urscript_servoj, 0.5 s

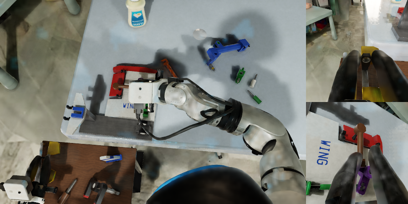R joints -61 -38 46 -3 14 42 20, 374 -10 72, 59 53 -61, 80 -32 50, 17. L joints -2 46 -2 29 -50 -26 -42, 278 280 29, 90 -39 -19, -39 -92 5, 12. Camera 111 33 661, 33 -11 -94, -32 -95 0
servoj([-1.0681, -0.6681, 0.8089, -0.0554, 0.2488, 0.7330, 0.3545]) # right
rq_move(198) # right
servoj([-0.0360, 0.8040, -0.0337, 0.5137, -0.8735, -0.4501, -0.7250]) # left
rq_move(214) # left

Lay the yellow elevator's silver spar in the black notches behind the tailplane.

rq_move(202) # right
servoj([-0.2705, 0.7766, 0.0806, 0.4768, -1.0662, 0.0000, -0.5627]) # left
rq_move(255) # left
